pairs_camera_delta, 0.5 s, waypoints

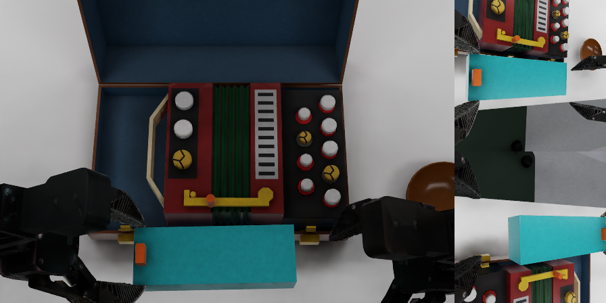R 120 140 771, -56 29 77, 0 -94 35, 75. L -95 116 745, 58 27 77, 4 93 -35, 64. Camera 861, -1 -36 -93

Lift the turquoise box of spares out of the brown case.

R: rotation rx=+0.1 ry=+0.0 rz=+0.0 grip=+1 | L: position x=+14 y=+26 z=+38 rotation rx=+0.0 ry=+0.7 rz=+1.8 grip=-14
